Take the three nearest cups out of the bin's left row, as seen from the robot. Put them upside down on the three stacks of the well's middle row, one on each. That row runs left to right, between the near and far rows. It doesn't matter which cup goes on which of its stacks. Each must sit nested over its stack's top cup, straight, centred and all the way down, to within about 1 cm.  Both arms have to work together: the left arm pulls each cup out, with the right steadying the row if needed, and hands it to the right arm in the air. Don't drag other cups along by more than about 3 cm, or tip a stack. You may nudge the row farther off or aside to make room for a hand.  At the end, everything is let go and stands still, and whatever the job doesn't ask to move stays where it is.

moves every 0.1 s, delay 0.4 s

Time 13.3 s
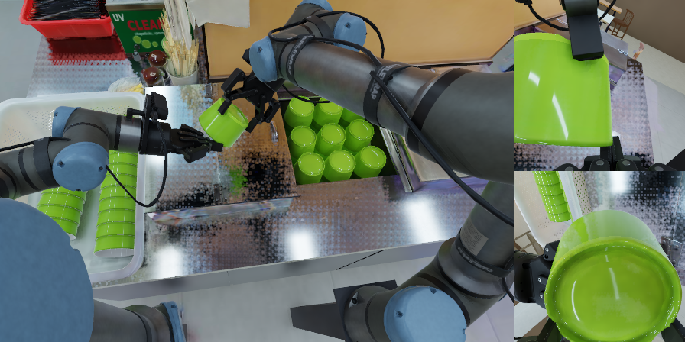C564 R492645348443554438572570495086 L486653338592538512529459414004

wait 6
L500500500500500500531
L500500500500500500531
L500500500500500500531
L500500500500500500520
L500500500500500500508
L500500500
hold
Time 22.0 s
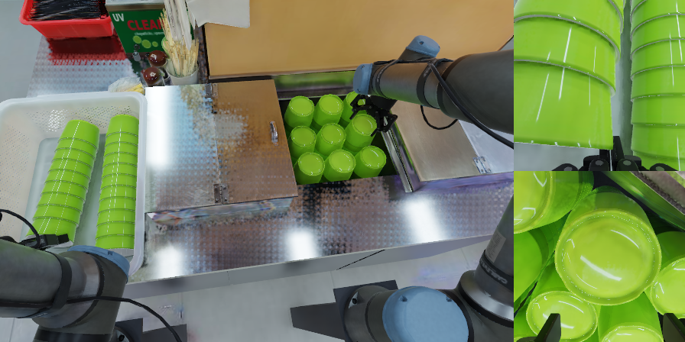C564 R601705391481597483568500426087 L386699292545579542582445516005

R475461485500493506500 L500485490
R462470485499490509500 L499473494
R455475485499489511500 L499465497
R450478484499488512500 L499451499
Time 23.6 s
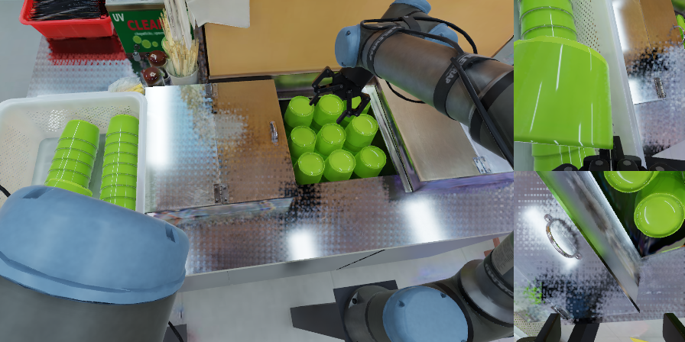C564 R549660368454581463587532462087 L413661300561568540578438486005

R451476485500488512500 L569492537516518493495
R451477484500488512500 L569493536516518493495
R451477484499488512500 L569492537517517494495
R451478484499488511500 L569492536517517493495
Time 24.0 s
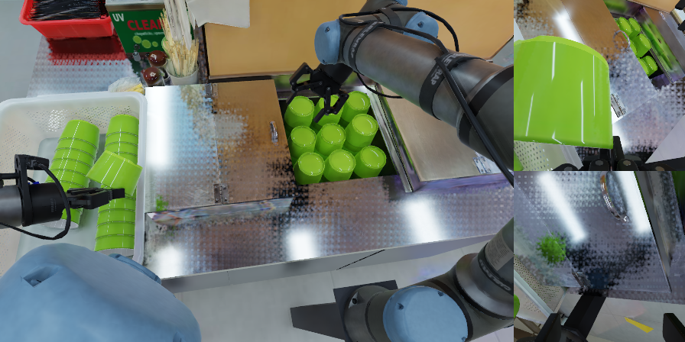C564 R531653363449573455586544475087 L438658313575554538566439457005

R451478485499488512500 L569491536517518493495
R456480486499489511500 L562492532515516494495
R460483487499490510500 L556493529513515495495
R472487491499493506500 L539496520509510496495
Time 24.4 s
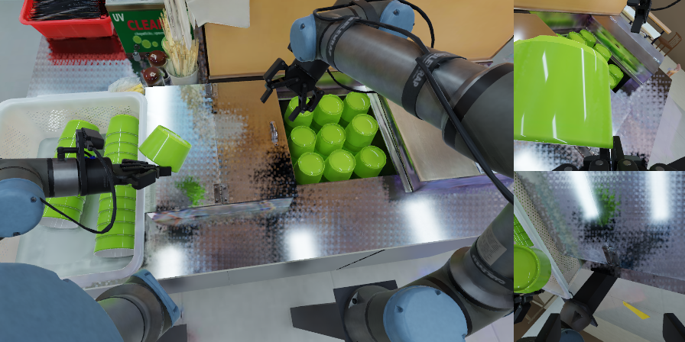C564 R516646357446566447582555485087 L460656325585542531551445434005

R480491494500495504500 L527497514507507497495
R491495497 L511499506503503499495
R496498499 L505499503
R499499500
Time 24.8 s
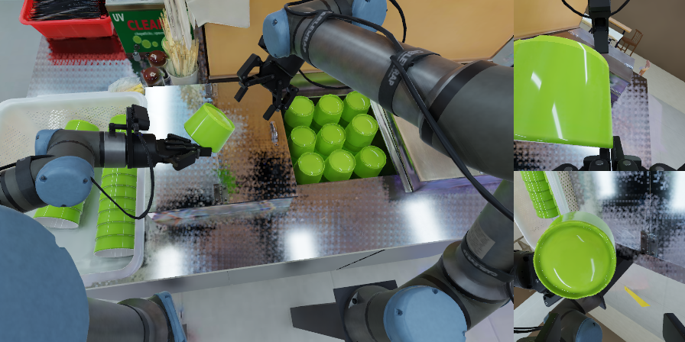C564 R499639352446557438575566496087 L484653337594530518530456416005

hold
hold
hold
hold
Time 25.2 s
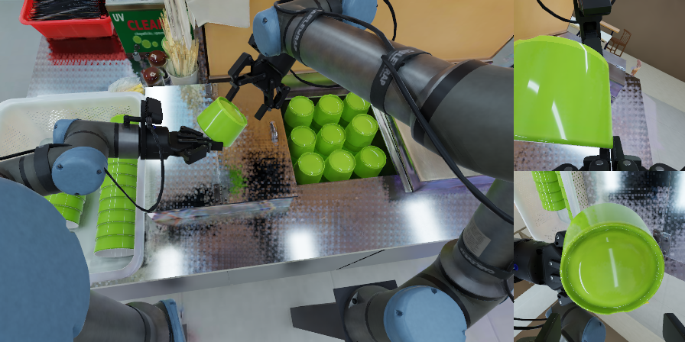C564 R497638351447557437574567497087 L487652339594529516528458414005

hold
R498501499
R497503497500501501500
R495507495
R493510492
R491511492500501501500
R490512492
R492510494
R493508496
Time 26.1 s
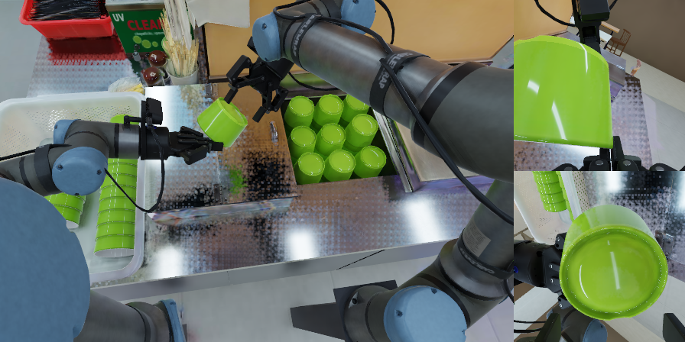C564 R496640350446556438574568497087 L487652339594529516528458414005

R495506498
R496505498
R498503499
R499502499
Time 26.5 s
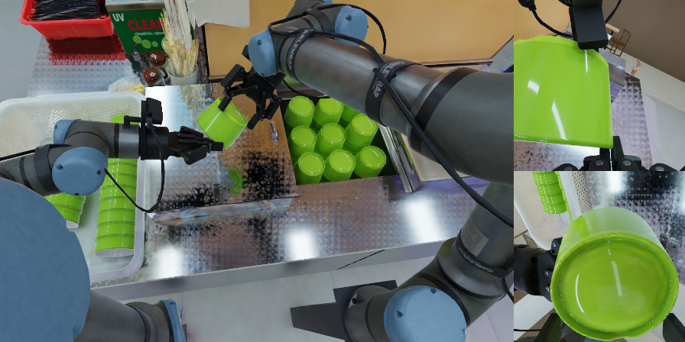C564 R493643348444556438573568496087 L487652339594529516528458414005

R500501500500500500481
R500500500500500500481
R500500500500500500482
R500500500500500500483
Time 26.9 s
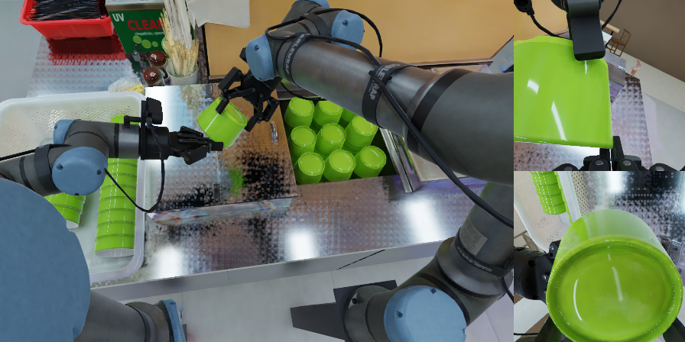C564 R491645347445556438573568496087 L487652339594529516528458414005

R500500500500500500483
R500500500500500500483
hold
hold
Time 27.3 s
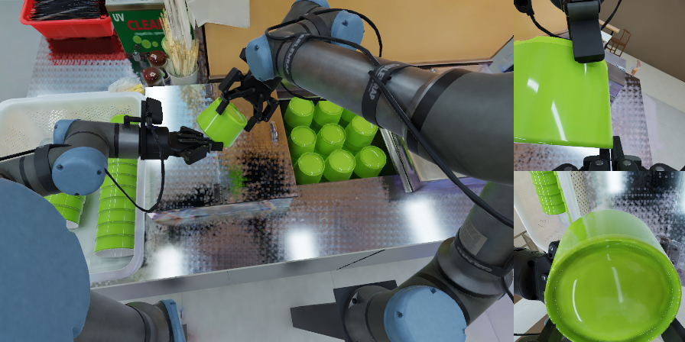C564 R491645347445556438573568496085 L487652339594529516528458414005

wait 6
L500500500500500500530
L500500500500500500530
L500500500500500500530
L500500500500500500520
L500500500500500500508
hold
hold
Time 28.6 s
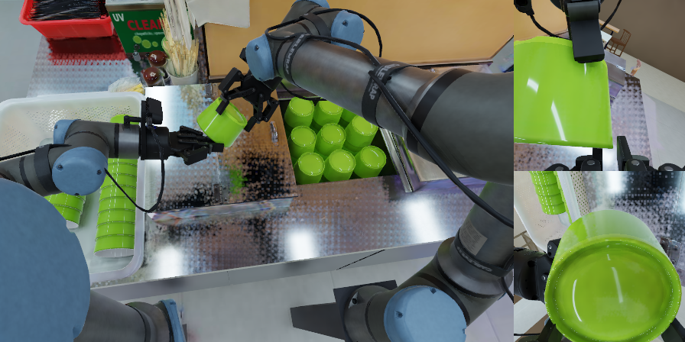C564 R491645347445556438573568496085 L487652339594529516528458414027

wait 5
L499500500
L498500500
L491501498
L485502496
R507503502501500498490 L477505493500499502500
R513506504502500497490 L473506491500499504500
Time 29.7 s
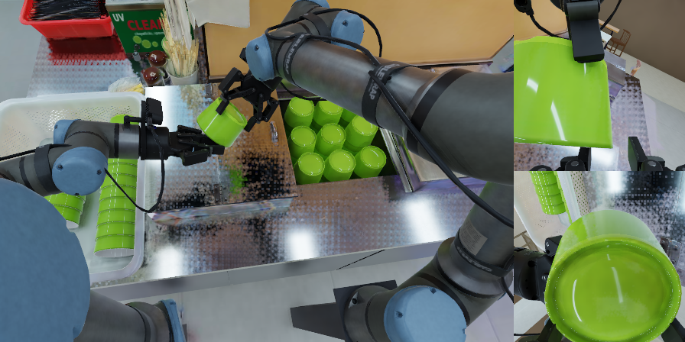C564 R491645347445556438573568496085 L487652339594529516528458414035

R530513510505500492490 L472510490498500511500
R542517514507500489490 L475511490497500516500
R558524519510500484490 L479514491496500523500
R564527521511500483490 L482515491496499526500
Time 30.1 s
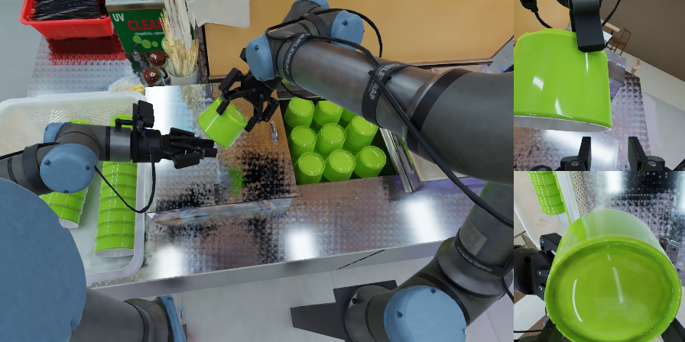C564 R492645348445557439574567497085 L481654337594530517529458414035

R569529523512500481490 L476514490494497525500
R569529523512500481490 L469513488492493521500
R570529523512500481490 L452509485491486512500
R570529523512500482490 L442508482491481506500
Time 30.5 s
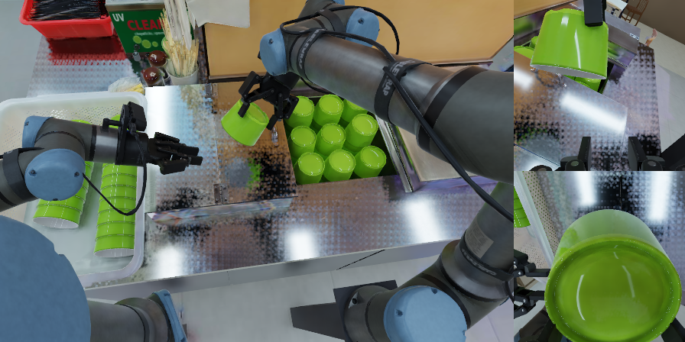C564 R508653353455570444583556503085 L472658333585550515537462415035

R570528524512500482490 L430505480490476500500
R569528524511500481490 L427505479490475497500
R567529522510500482490 L424504478490473496500
R564531521510500484490 L425505478490473496500
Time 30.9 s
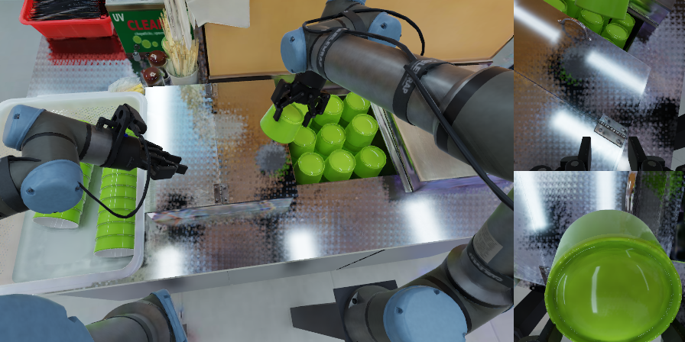C564 R536665363476588458595531510085 L457662327569570519557464427035

R556535517507500488490 L424505478490473497500
R550537515505500492490 L424505478490474497500
R541541511502500496490 L424504477490474498500
R537543509 L424504477489473497500
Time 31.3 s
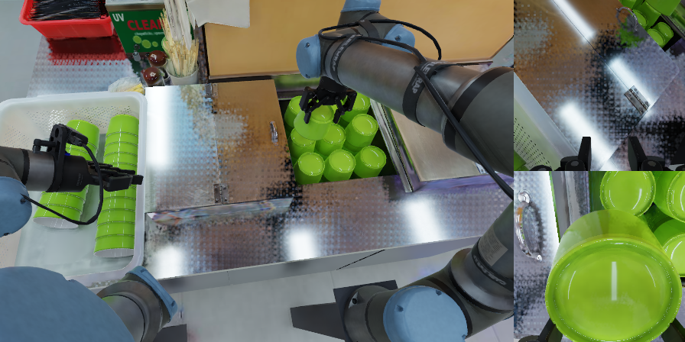C564 R557674371494595469599510513085 L433664320564571530574454450035

R530540507 L429509478490475498500
R528536506 L434513478491478498500
R520525504 L448523479494485499500
R514518503 L457530479495489499500
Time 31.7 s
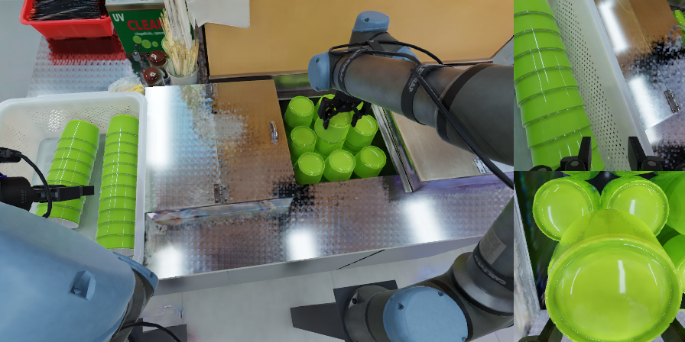C564 R576689377504597475599500513085 L403666311553574542584447487035

R506508501 L472537481498495499500
R503504500 L480537483
L489528488
L493520492
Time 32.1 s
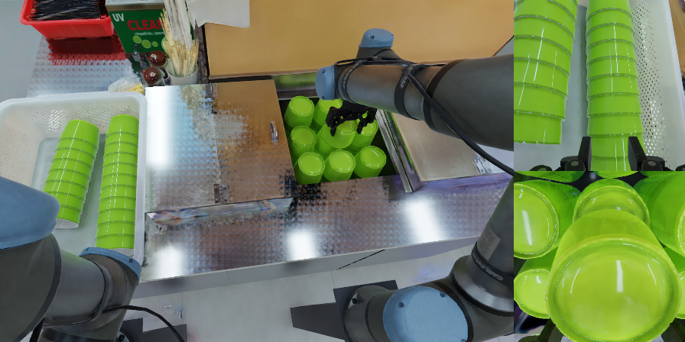C564 R583699379504597475599500513085 L384671304545576546583445510035

L497509496
L499504498
hold
hold
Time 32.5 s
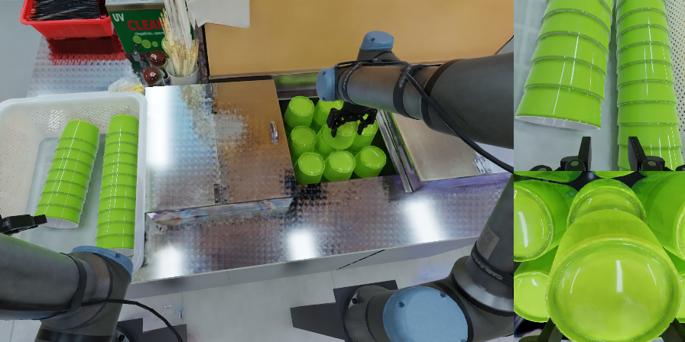C564 R584700379504597475599500513085 L377683299544577546582445513035

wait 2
R500500503 L500503500
R500501505 L502505501
R498504511 L505511502
R497508514 L509514503500501500500
R497511516 L511519505
R497512515 L512520507
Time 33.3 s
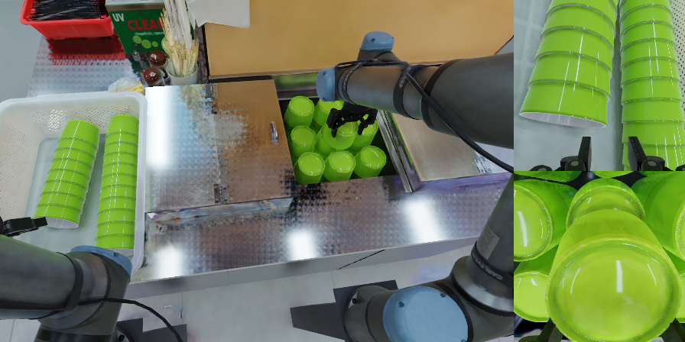C564 R584700380504597475599500513085 L376685298544577546582445513035

R498513510 L512520508
R499514507 L511519509500501500500
R500515502 L510516508
R500515501 L509515508
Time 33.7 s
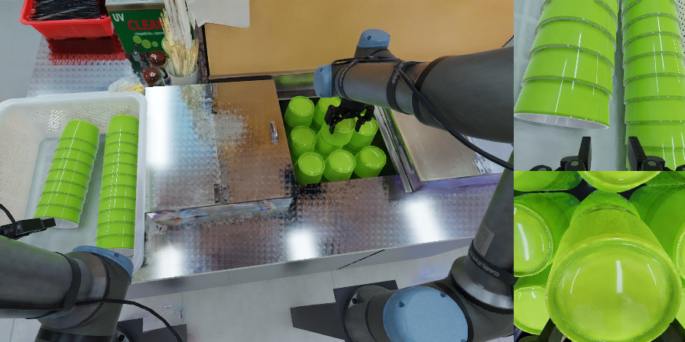C564 R584703384504597475599500513085 L379690299544577546583445512035

R499515500 L508511506
R500516499 L506509506
R500515500 L504506504
R500513500 L503504503
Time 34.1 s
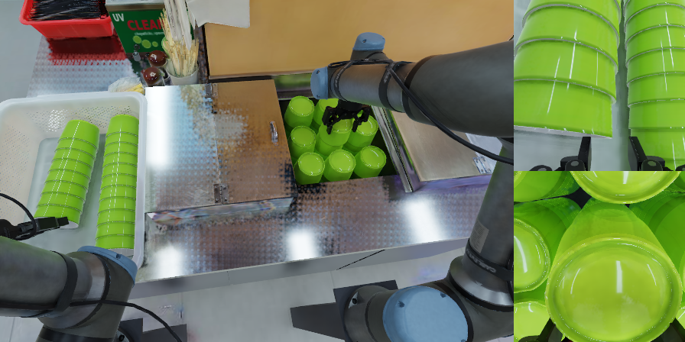C564 R583708386504597476599500513085 L383697302545577546583445511035

R500509500 L502502501500500499464
R500506500 L502501501500500499465
R500503499500500500514 L501501500500500499465
R500503499 L500500500500500500480
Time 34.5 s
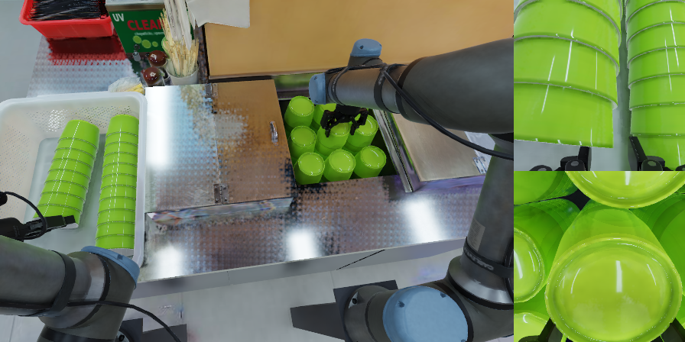C564 R583713386504597475599500513085 L385699304545577546583445511035

L500500500500500500494
L500500500500500500495
hold
hold
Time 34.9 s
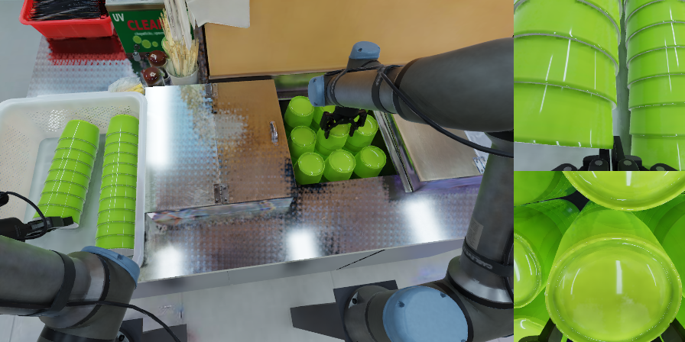C564 R583714386504597476599500513085 L385700304545577546582444511005

R500500499 L500500499
R500498498 L500500498
R500492495 L500499495499500500496
R500485493 L500499493498500500496
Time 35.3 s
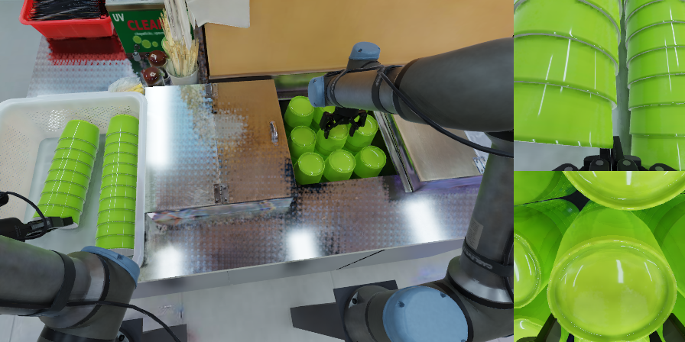C564 R583715386504597476599500513087 L385700304545577546582445511005

R500472492 L500498490496500500496
R500463491 L500497488495500500496
R499452490 L500496486494500500496
R498447490 L499495485494500501496
R492446490 L499495484494500501496
